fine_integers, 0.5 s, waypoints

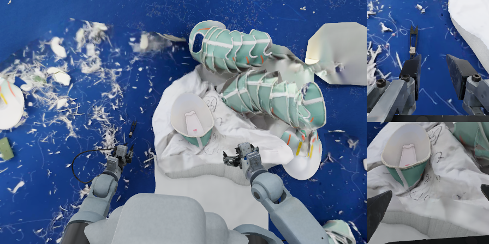R 363 -231 339, 61 24 -76, 39 -92 2, 101. L 387 248 124, 75 -14 -64, -18 -98 0, 29. Camera 73 -33 1529, 31 2 -95, 8 -100 1
36285,-23107,33884,-27827,-5745,-10378,10140,38712,24820,12367,27725,-2547,12887,2938

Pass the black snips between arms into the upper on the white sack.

41662,-13993,30136,-28302,-7740,-7017,10140,45576,27685,3588,28177,-2682,11823,2850
